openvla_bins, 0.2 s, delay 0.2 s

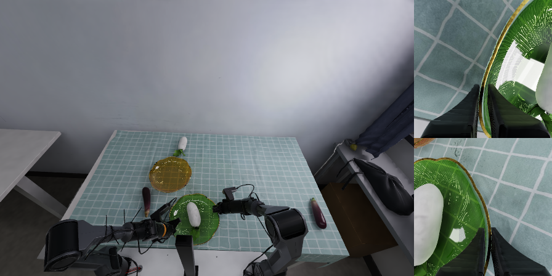R 46 363 898, -60 33 73, 78 6 62, 6. L -161 437 817, 22 47 85, 80 -59 12, 9. Camera 927, 3 -70 -71

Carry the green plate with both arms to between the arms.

128 127 128 130 128 128 77 128 127 127 129 129 129 76
